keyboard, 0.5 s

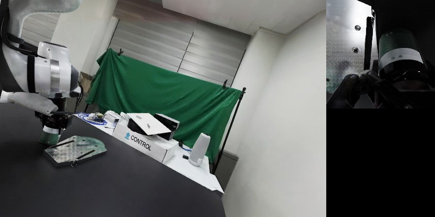R -388 276 553, 1 94 35, -100 1 1, 64. Camera 349, 2 4 100, 93 -37 0

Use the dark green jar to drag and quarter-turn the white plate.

> d14 r10 w6 k10 e17 j2 x40
